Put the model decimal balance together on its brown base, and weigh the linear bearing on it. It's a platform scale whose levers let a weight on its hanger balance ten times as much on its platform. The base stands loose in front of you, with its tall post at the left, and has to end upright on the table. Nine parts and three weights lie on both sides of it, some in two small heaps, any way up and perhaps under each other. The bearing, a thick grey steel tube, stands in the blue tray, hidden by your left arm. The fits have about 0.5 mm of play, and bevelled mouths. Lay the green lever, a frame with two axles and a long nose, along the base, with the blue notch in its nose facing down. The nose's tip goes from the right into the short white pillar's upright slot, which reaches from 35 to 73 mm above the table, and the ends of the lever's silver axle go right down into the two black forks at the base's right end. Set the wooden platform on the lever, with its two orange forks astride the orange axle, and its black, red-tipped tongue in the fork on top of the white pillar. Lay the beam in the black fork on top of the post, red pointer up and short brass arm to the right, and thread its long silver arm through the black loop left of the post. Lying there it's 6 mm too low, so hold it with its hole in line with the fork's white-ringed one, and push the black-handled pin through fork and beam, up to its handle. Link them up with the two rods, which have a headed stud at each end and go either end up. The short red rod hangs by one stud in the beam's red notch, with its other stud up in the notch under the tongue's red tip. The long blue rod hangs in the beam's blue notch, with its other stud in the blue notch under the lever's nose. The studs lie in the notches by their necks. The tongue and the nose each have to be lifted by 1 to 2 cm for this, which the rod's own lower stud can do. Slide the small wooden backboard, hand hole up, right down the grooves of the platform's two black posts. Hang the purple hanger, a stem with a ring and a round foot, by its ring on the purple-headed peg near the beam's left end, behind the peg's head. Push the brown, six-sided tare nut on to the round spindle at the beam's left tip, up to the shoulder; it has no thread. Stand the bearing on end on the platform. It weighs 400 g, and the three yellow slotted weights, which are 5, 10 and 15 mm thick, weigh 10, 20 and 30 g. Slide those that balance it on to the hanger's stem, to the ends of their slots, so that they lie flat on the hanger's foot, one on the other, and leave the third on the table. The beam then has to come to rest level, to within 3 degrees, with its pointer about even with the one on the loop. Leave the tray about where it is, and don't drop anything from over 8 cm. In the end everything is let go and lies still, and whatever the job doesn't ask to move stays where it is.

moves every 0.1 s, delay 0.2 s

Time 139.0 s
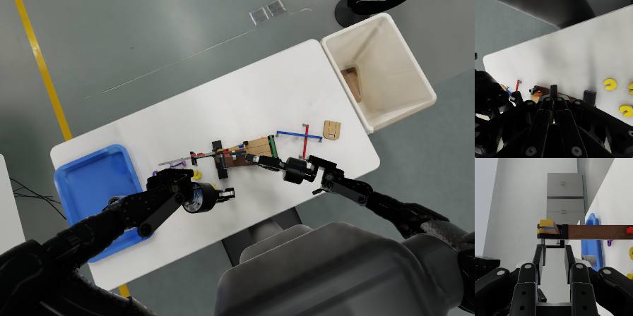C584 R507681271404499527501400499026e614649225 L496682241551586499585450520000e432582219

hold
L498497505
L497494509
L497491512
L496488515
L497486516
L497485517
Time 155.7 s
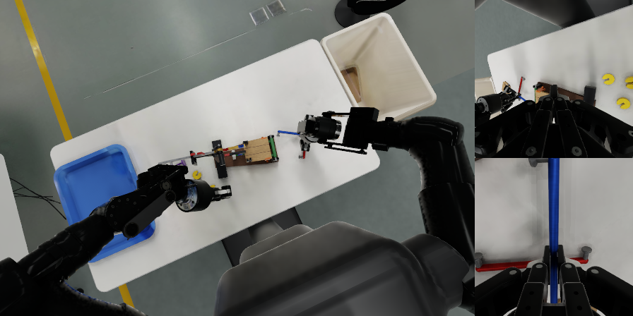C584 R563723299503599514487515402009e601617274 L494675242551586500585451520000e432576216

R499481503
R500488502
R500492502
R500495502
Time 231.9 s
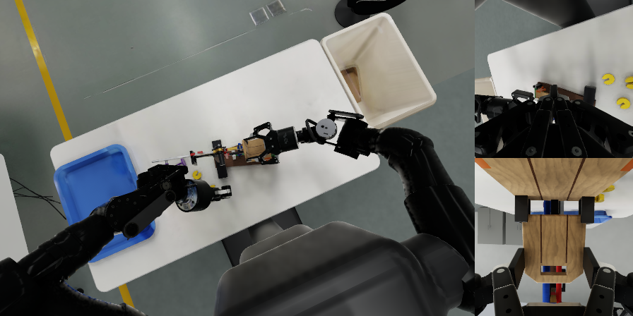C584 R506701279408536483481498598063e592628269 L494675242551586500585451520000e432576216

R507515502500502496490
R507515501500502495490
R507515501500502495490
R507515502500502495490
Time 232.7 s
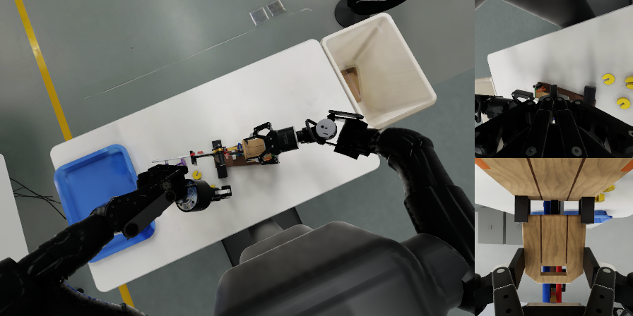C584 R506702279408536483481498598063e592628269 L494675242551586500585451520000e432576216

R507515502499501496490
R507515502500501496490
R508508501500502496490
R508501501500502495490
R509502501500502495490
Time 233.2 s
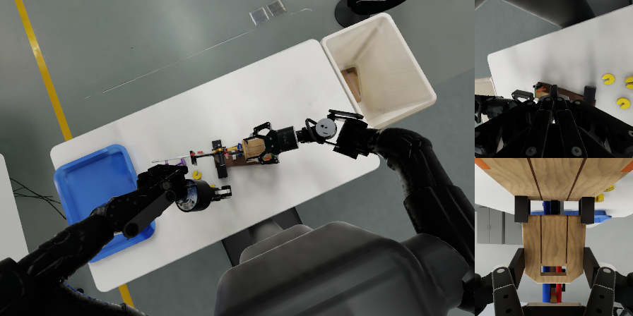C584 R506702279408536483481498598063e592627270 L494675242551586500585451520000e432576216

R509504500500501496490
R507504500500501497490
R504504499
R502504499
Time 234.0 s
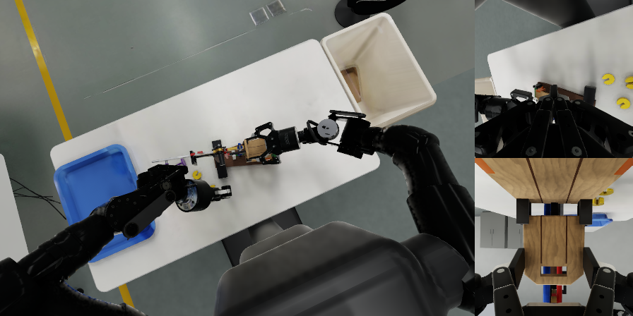C584 R508702279409539484482499598063e594626270 L494675242551586500585451520000e432576216

R501504503
R502504503
R503504503e495499501
R504504502e496498501
R505504502
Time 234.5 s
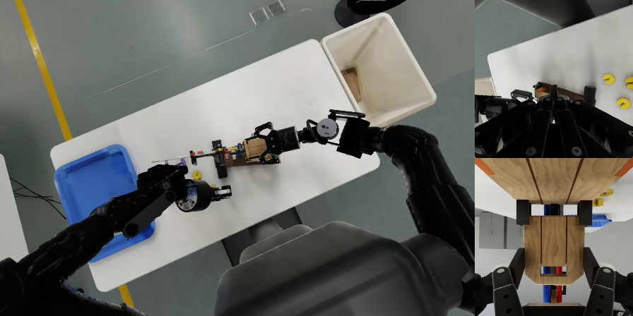C584 R508702279409539484482499598063e593626270 L494675242551586500585451520000e432576216

R505504500
R504504499
R502503498
R500502498
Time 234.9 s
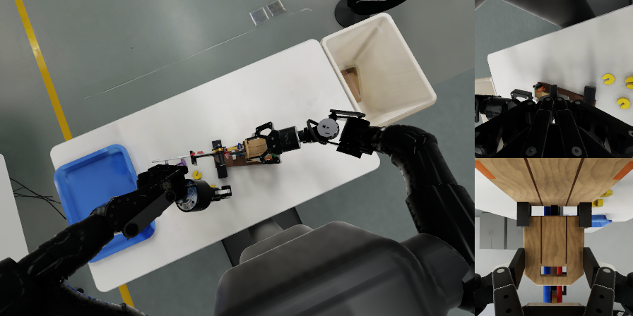C584 R508703279410540484482499598063e593625271 L494675242551586500585451520000e432576216

R500504498
R500506499
R500506499
R500508500
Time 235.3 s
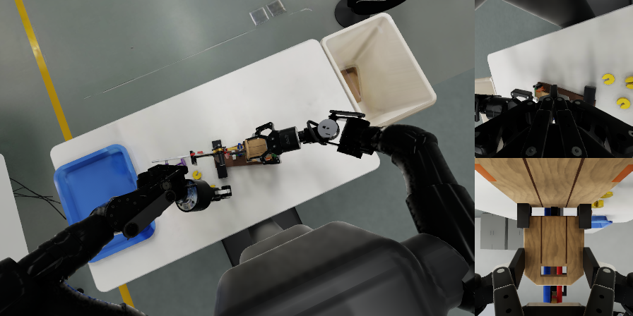C584 R508703279410540484482499598063e592625271 L494675242551586500585451520000e432576216

R500509500
R500509501
R500507501
R500505501
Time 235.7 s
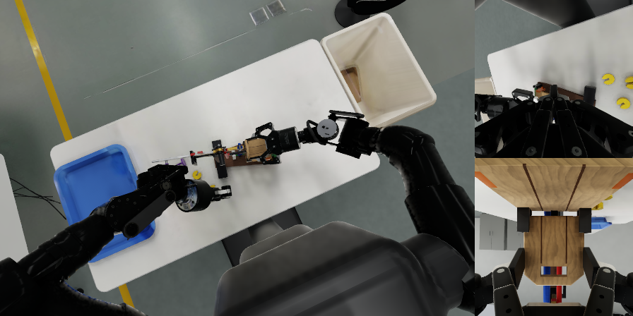C584 R508704279410540484482498598063e592626270 L494675242551586500585451520000e432576216

R500504500
R500504500
R500503500
R500503500
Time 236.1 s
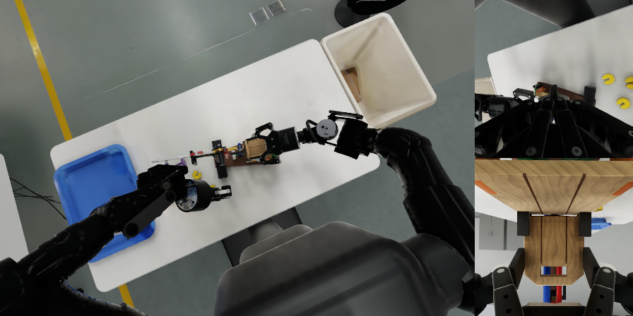C584 R508705279410540484482499598063e591627270 L494675242551586500585451520000e432576216

R500502500
hold
hold
hold
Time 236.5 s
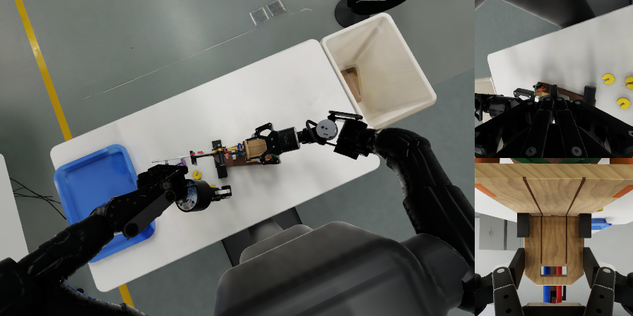C584 R508705279410540484482499598063e591628269 L494675242551586500585451520000e432576216

hold
R500501500499500500514
R500501500499500500513
R500501500500500500511
R499499497
R499499497
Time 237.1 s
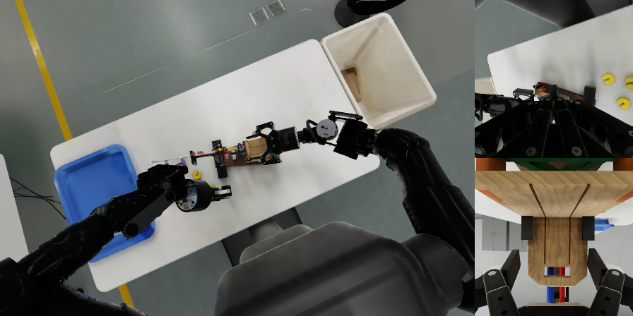C584 R508706280410540485483499599075e591628269 L494675242551586500585451520000e432576216

R500499498
R500499498
R504493499
R509487500
R518476503
R526466508
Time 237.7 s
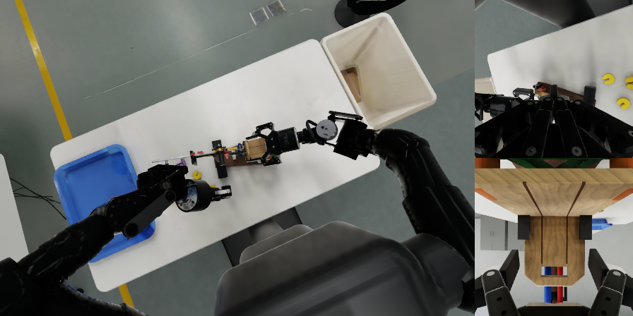C584 R509705279410540483482500598075e593626270 L494675242551586500585451520000e432576216

R523470507
R518477507
R512485505
R508491505
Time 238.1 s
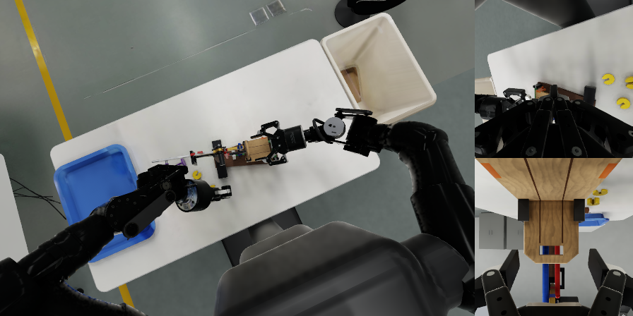C584 R513699280410539483481499598075e596622272 L494675242551586500585451520000e432576216

R505495505
R504497505
R502498504
R501500503
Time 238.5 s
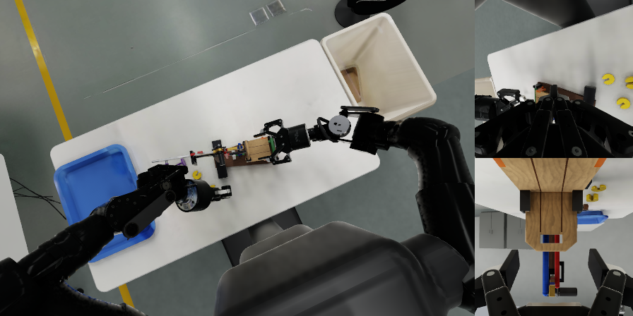C584 R515697280410539484482499598075e599619273 L494675242551586500585451520000e432576216

hold
hold
hold
hold
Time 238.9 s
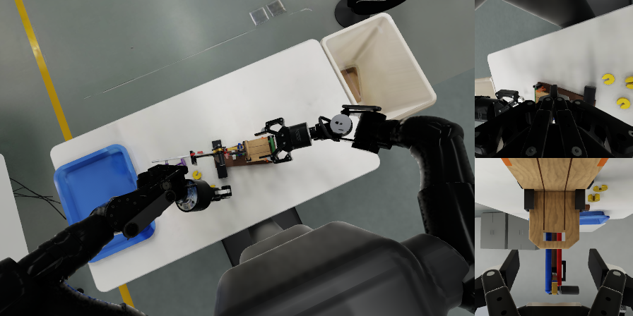C584 R515696281410540484482499598075e599618274 L494675242551586500585451520000e432576216

hold
R499501498
R499500498
R499500498
hold
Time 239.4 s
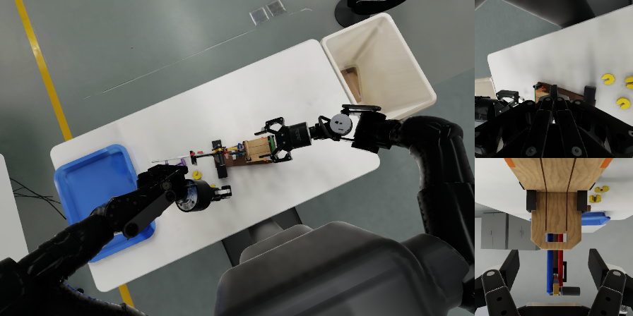C584 R515697281410540484482498598075e599618273 L494675242551586500585451520000e432576216

hold
hold
hold
hold
hold
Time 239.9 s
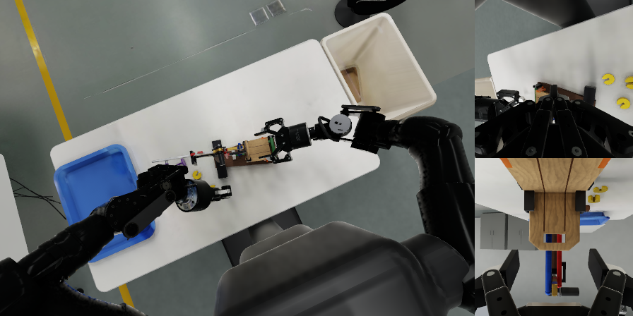C584 R515697281410540484482499598075e599619273 L494675242551586500585451520000e431576215

L487506498500498502540
L473511496501496505540
L461516494501494507540
L452520492502493509540
L446522491502492510527
L445523490502492510514
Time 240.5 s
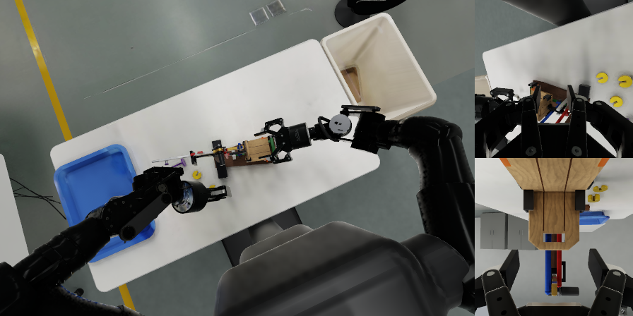C584 R515697281410540484482499598075e599619273 L489677242547588502586453522055e429577213

L442524490502492510500
L441525489502491511500
L442525489502491511500
L441525489502491511500
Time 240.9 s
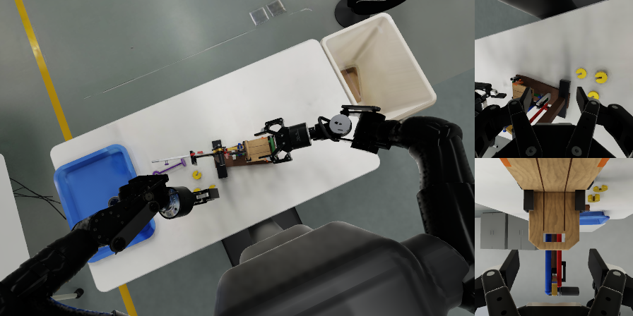C584 R515697281410540484482499598075e599619273 L475683240539592506588461527069e425577207

L440525488502491511500
L440524488502491511500e484510475
L439525489502491511500e485511475
L438525489502491511500
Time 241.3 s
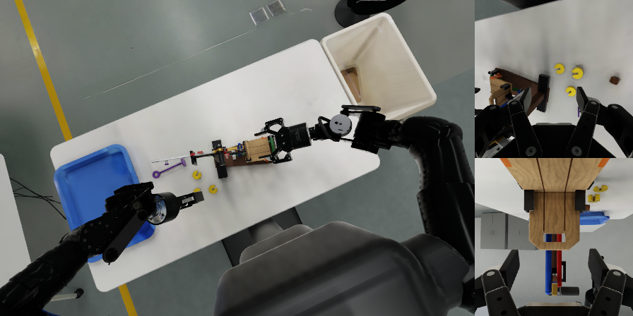C584 R515697281410540484482499598075e599619273 L464687237532594510589467532069e423579203

L439525489502491511500
L438525489502491511500
L438525488503491511500
L440524489503491511500
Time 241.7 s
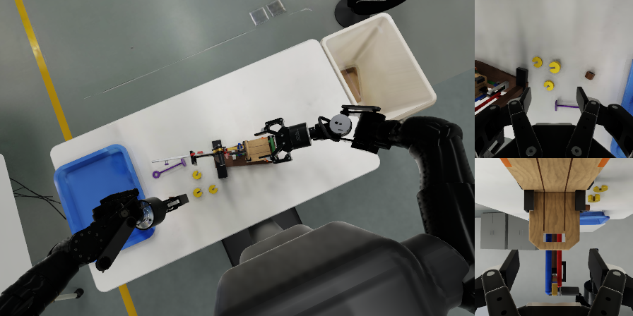C584 R515697281410540484482499598075e599619273 L450693235523596513589474537069e420581198

L439524488503491511500
L438525488502491512500
L439524488502491511500
L439525488502491511500
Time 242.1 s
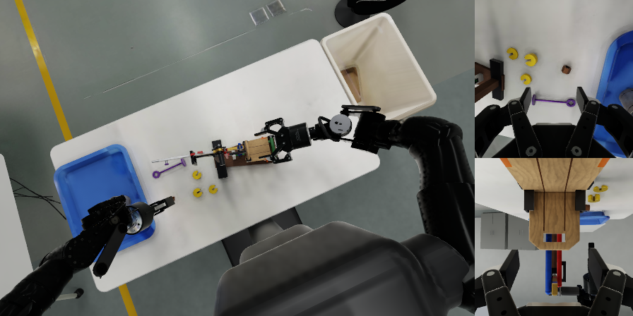C584 R515697281410540484482499598075e599619273 L437698233514598516588480543069e418583195

L438525488502491511500
L440524488502491511500
L439524488502491512500
L439524488502491512500
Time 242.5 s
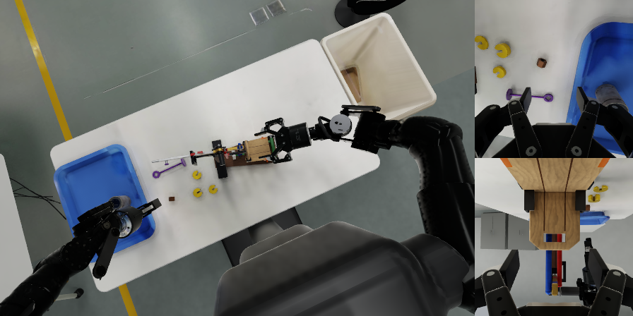C584 R515697281410540484482499598075e599619273 L423704230503598519586488549069e416587193

L441523489502492511500
L452518491502494509500
L458516492502495508500e496516496
L464514493502495507500
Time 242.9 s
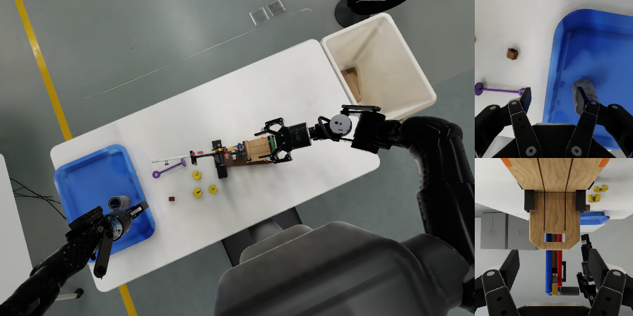C584 R515697281410540484482499598075e599619273 L411709228495598520584493554069e416590193

L468513494501496506500
L471511495501496505500
L475510495501496504500
L480508496501497504500
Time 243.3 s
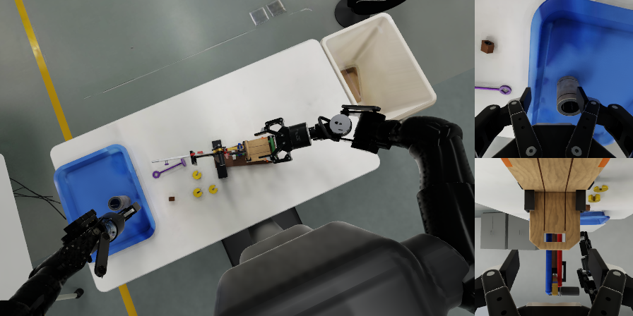C584 R515697281410540484482499598075e599619273 L404712226489597520582497557069e415593192

L484507497501498503500
L486506498501498503500
L488505499501498502500
L489505499
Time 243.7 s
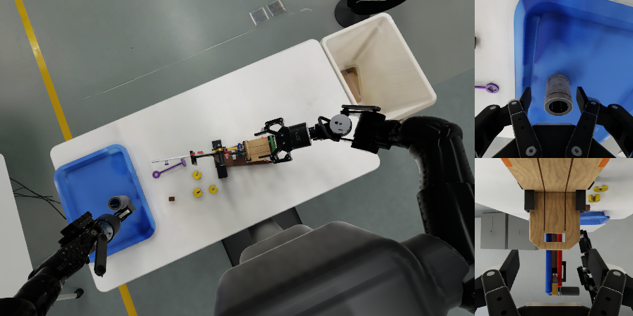C584 R515697281410540484482499598075e599619273 L399713225486597521581499559069e415594192

L490505499501498502500
L492504499
L494503500
L496502500
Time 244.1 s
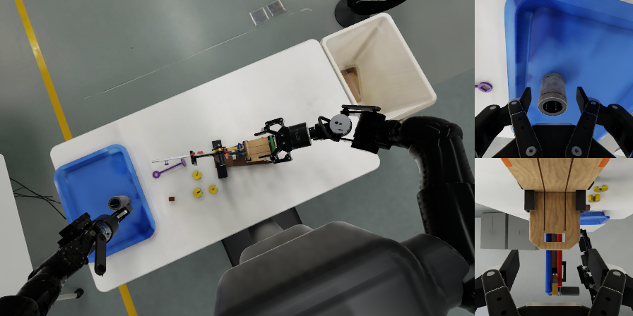C584 R515697281410540484482499598075e599619273 L397714225484597521580500560069e415595192

L498501500
hold
hold
hold
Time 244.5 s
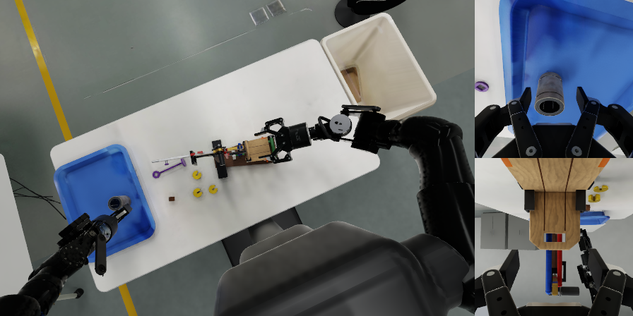C584 R515697281410540484482499598075e599619273 L396715225484596521580500561069e415596193

L495507513
L491512523
L490513526
L491518525
L492520523
L493521520
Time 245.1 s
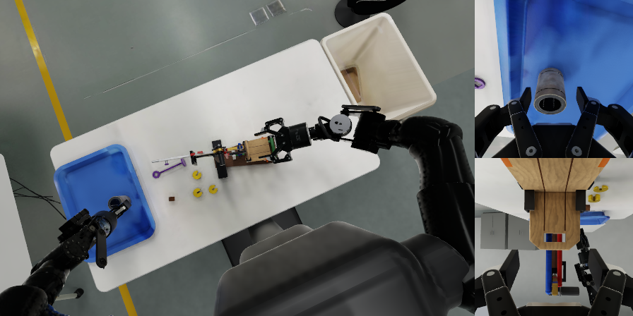C584 R515697281410540484482499598075e599619273 L393718230483596522579500561069e416600196

L495519517
L497518512
L498516508
L499515505
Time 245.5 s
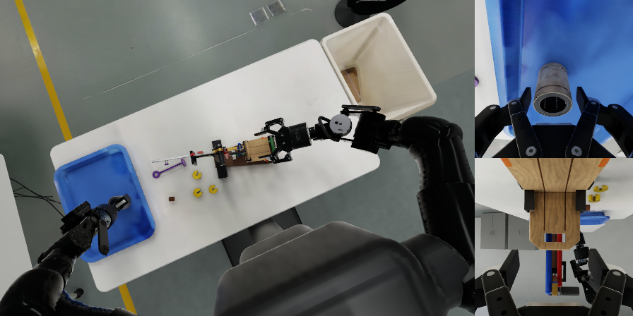C584 R515697281410540484482499598075e599619273 L392722233483596522579500561069e417605199

L500514504
L500511503
L501511502
L501510501
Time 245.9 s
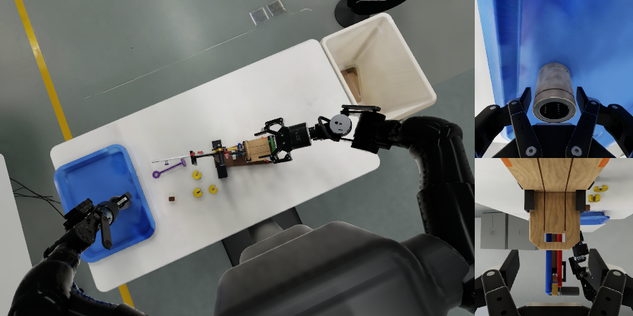C584 R515697281410540484482499598075e599619273 L391725235483596522579500561069e418609201

L501510501
L501507500
L501505500
L501503500
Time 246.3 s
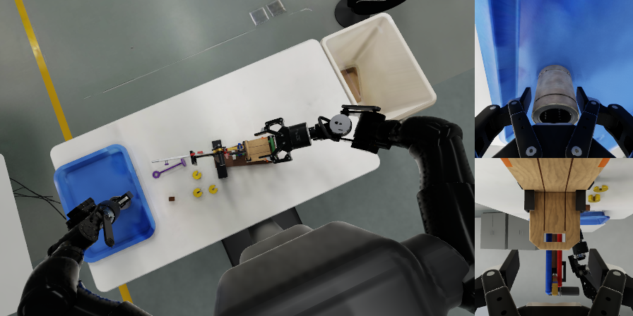C584 R515697281410540484482499598075e599619273 L391727235483596522579500561069e419611202

L501502500
hold
hold
L501500500499501500460
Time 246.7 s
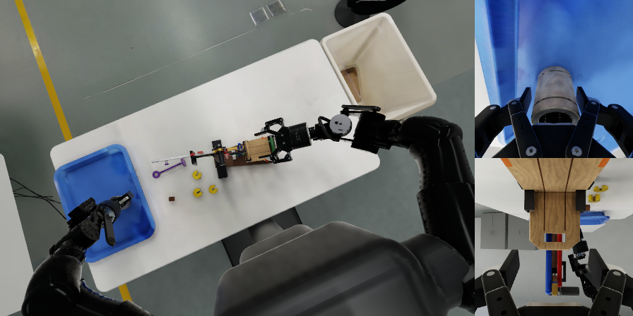C584 R515697281410540484482499598075e599619273 L391728235483596522579500561069e419612202

L501500500499501500460
L501500500499501500460
L501500499499501500460
L501500499500501500460
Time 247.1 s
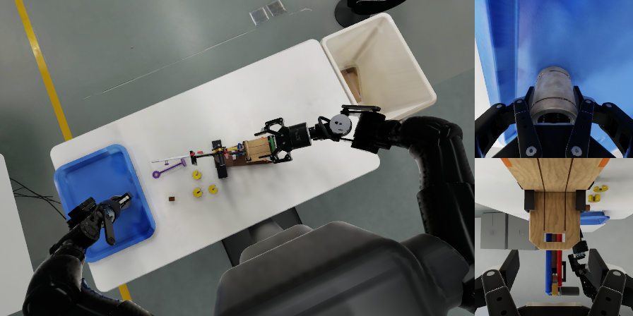C584 R515697281410540484482499598075e599619273 L391728235483596521579500561059e419612202

L501494499
L501489499
L501478499
L500470499500500500460
L499462499500500500460
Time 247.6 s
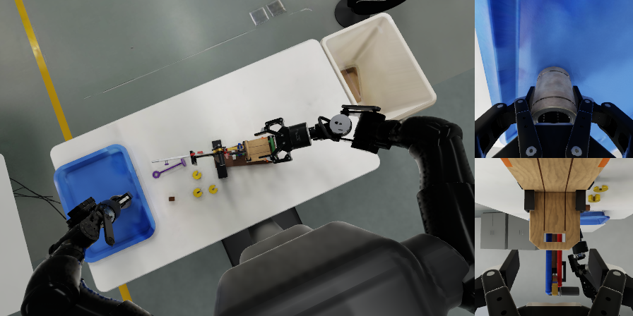C584 R515697281410540484482499598075e599619273 L392726235484596521580500560054e418609202

L497455501500499501460
L497463501500499501460
L497472501
L498481500
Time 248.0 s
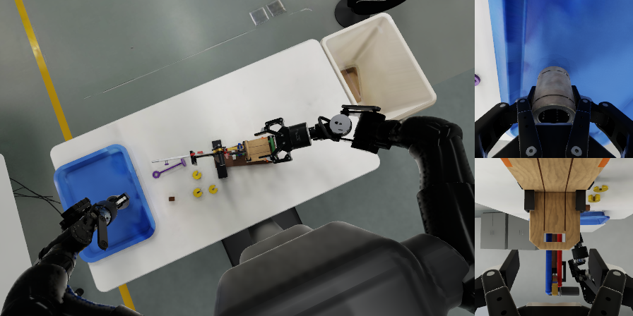C584 R515697281410540484482499598075e599619273 L392718235484597521580500560053e417603200

L498488500
L498492500
L498494500
L498496501
